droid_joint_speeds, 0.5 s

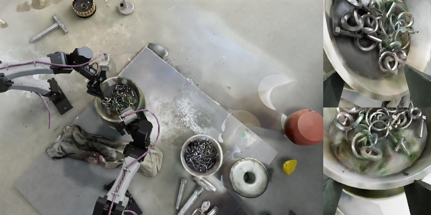R joints 33 82 50 -2 -47 -26, 246 -32 152, 7 92 -39, 100 -8 -1, 87. L joints -17 64 46 -25 41 -15, 230 135 163, 34 -79 -51, -50 -61 62, 87. Camera 246 -290 1242, 14 18 -97, 81 -59 1

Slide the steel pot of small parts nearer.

[-0.26, -0.16, -0.05, -0.34, -0.19, -0.25, 0.00, 0.40, -0.01, 0.24, -0.57, 0.32, 0.42, 0.00]
